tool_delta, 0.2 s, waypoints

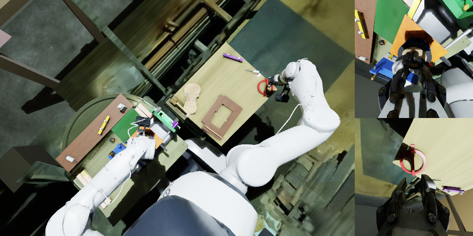R 569 1025 313, 3 100 5, -99 3 12, 34. L -167 923 -23, -14 99 9, 98 15 -11, 21. Camera 1132, 0 99 10, 100 0 0

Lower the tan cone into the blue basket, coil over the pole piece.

R500500500500500500499 L498501505499499500493
